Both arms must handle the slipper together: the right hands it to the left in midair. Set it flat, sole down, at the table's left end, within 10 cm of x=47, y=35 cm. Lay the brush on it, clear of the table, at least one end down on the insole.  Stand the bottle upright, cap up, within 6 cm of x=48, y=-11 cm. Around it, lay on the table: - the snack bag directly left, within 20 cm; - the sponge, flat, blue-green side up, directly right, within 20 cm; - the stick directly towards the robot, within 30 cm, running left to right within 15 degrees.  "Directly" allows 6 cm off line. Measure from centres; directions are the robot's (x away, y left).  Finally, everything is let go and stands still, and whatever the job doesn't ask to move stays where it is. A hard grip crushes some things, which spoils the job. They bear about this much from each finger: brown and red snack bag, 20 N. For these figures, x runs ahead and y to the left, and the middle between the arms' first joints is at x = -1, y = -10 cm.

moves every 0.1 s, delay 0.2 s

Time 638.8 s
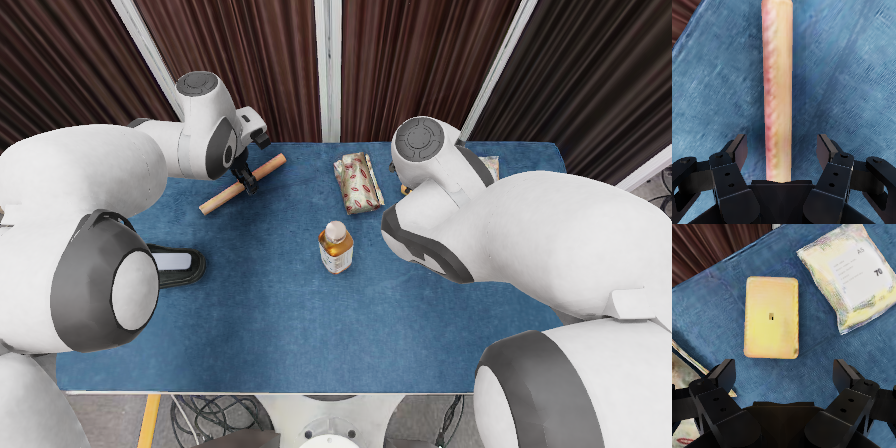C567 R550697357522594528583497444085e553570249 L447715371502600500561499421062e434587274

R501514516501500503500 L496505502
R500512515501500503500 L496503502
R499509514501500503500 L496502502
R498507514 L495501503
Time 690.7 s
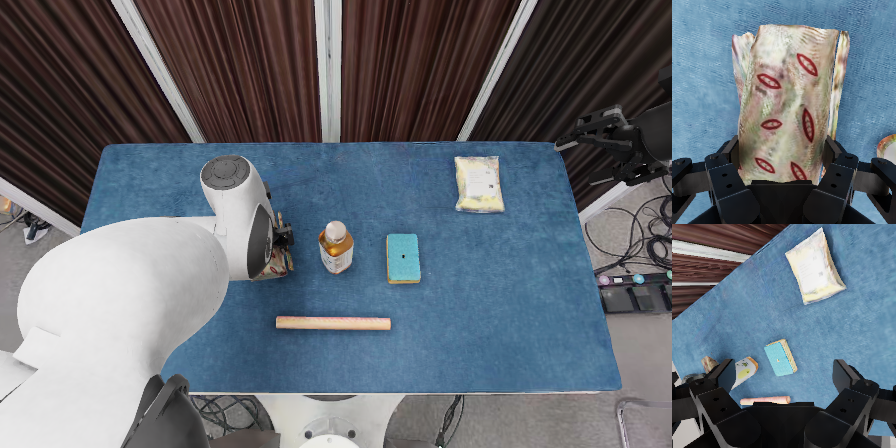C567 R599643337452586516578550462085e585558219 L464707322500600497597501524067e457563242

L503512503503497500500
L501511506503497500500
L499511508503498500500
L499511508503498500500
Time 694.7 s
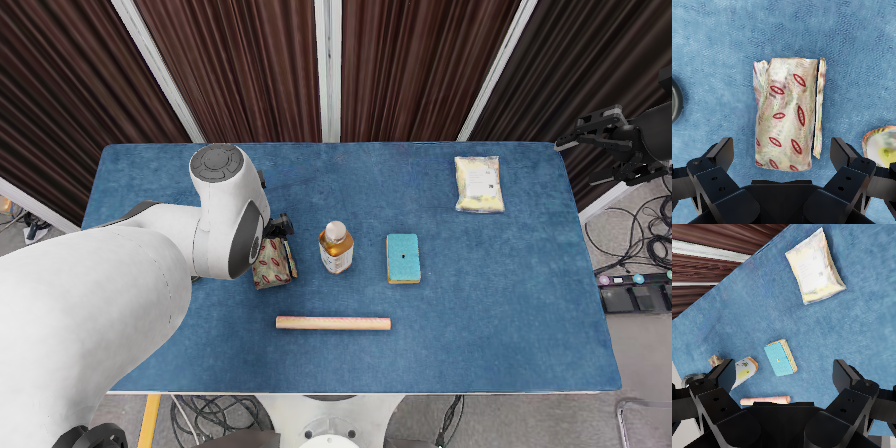C567 R599643337452586516578550462085e585558219 L462694323499600502597501525085e448557233

L481453483
L486473487
L490489489
L492499492498499502500
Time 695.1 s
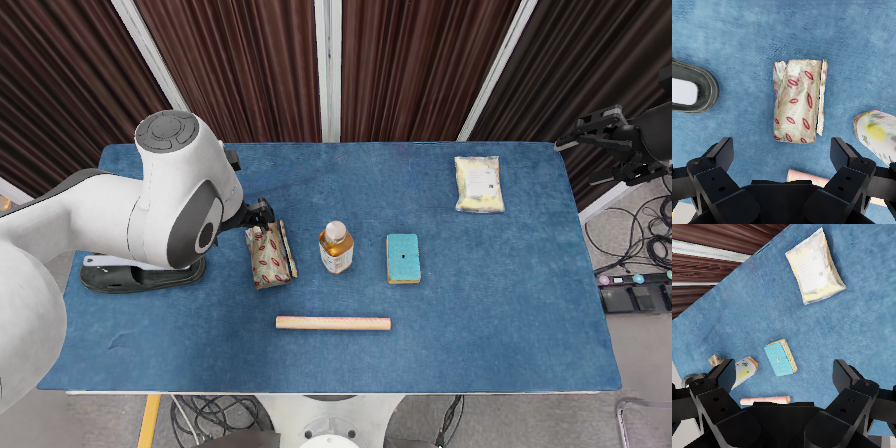C567 R599643337452586516578550462085e585558219 L457675320502600501597498525085e432552221

L492504493498499503500
L492504495498499503500
L493503496499499503500
L493502497499499503500
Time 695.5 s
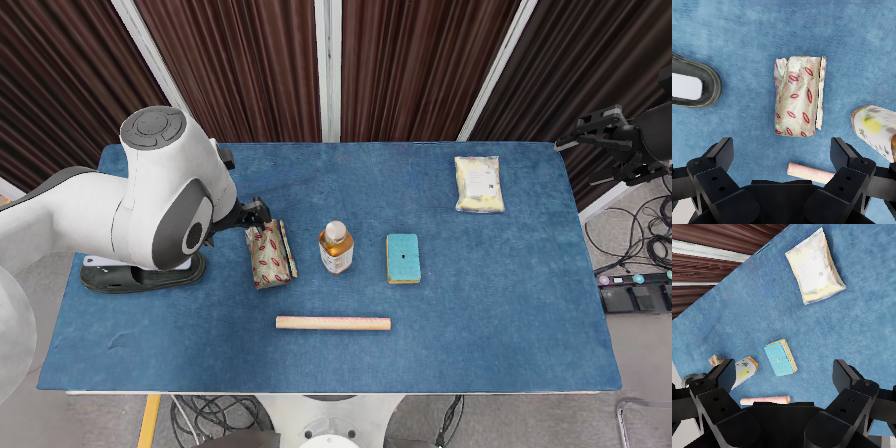C567 R599643337452586516578550462085e585558219 L457673319503600501597497525085e429552218

L495501498
L497500499
L498500500
hold
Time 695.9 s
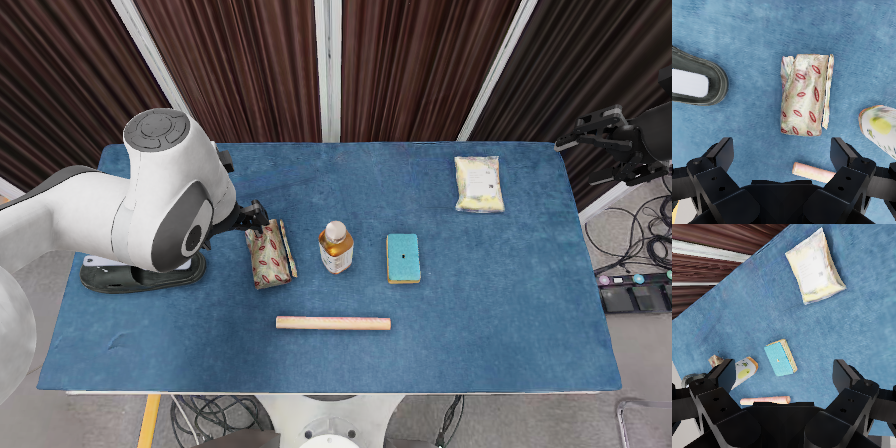C567 R599643337452586516578550462085e585558219 L455674318500600500597500526085e429552218

hold
hold
hold
hold
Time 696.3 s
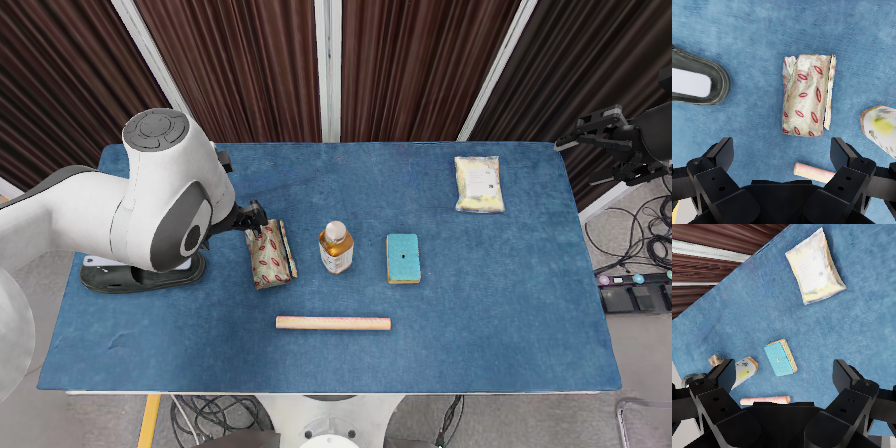C567 R599643337452586516578550462085e585558219 L454674318500600500596500526085e429552218

hold
hold
hold
hold
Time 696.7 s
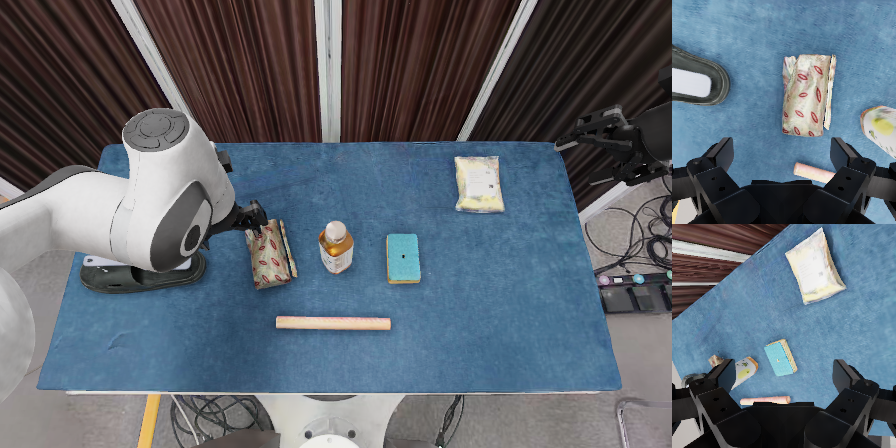C567 R599643337452586516578550462085e585558219 L454674318500600500596500526085e429552218

hold
hold
hold
hold
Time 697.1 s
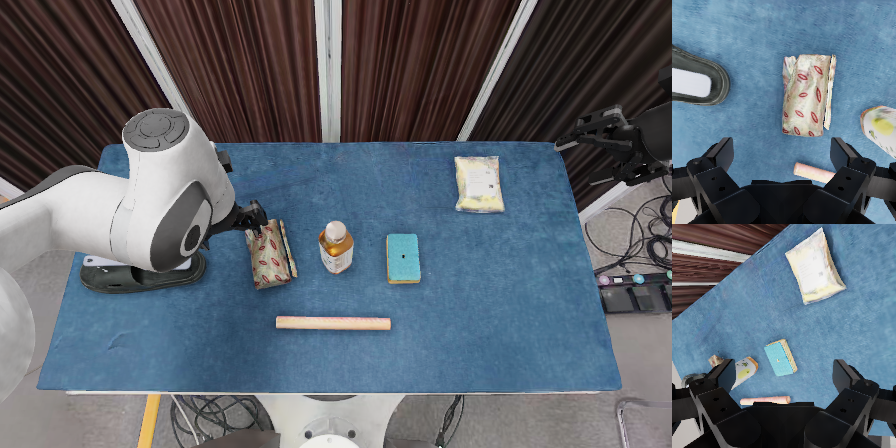C567 R599643337452586516578550462085e585558219 L454674318500600500596500526085e429552218

hold
hold
hold
hold
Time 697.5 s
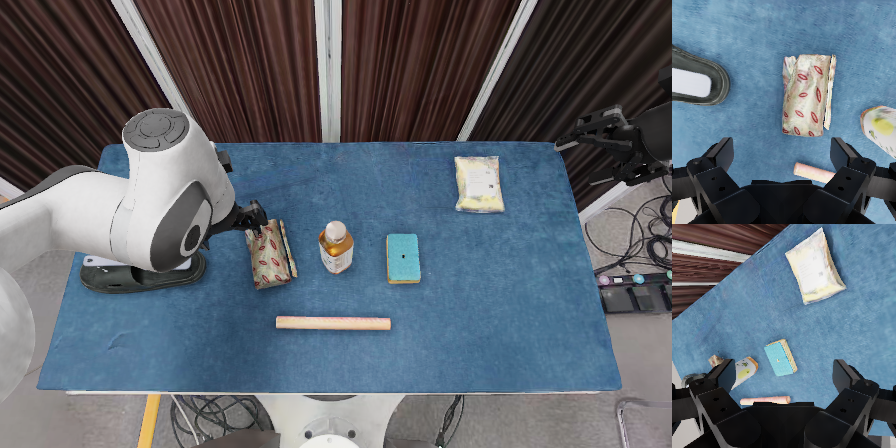C567 R599643337452586516578550462085e585558219 L454674318500600500596500526085e429552218

done
